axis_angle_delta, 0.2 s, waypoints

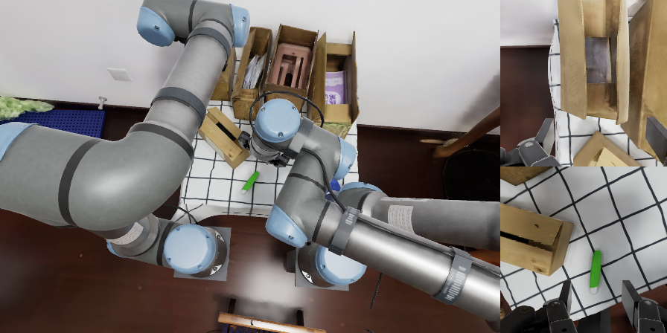R 260 27 205, 15 7 -99, -43 -89 -13, 48. L 576 220 253, 14 -7 -99, -2 -100 7, 82. Camera -32 36 966, 32 2 -95, 7 -100 0

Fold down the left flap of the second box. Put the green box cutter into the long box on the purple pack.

right position: -1.6 1.9 -6.8; rotation: 0.36 0.62 -0.69 5.9; gripper: 4.5
left position: 4.8 -0.8 -4.6; rotation: -0.19 0.98 -0.06 5.4; gripper: 8.1
